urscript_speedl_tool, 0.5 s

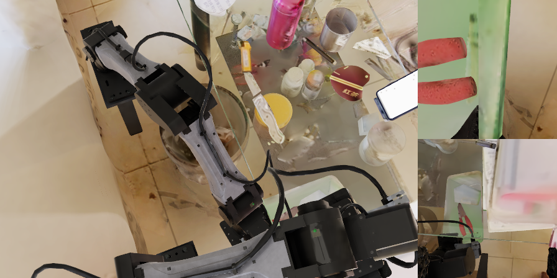R 219 800 118, 38 91 20, 41 3 -91, 88. L 96 1210 190, 18 98 -5, -85 13 -50, 2. Camera 1247, 0 94 33, 100 0 0

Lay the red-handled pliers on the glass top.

speedl(in_tool([-0.082, -0.087, 0.037, 0.04, -0.16, -0.06]), a=5) # right
rq_move(32) # right
speedl(in_tool([-0.077, 0.031, -0.041, 0.00, 0.01, 0.10]), a=5) # left
rq_move(255) # left
